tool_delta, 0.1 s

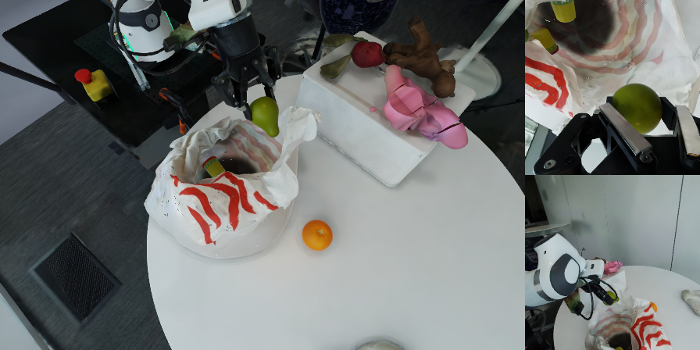R -5 385 350, 30 89 -35, 75 1 66, 59. Camera 614, 0 89 45, 100 0 0

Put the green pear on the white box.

R490538496499499511459
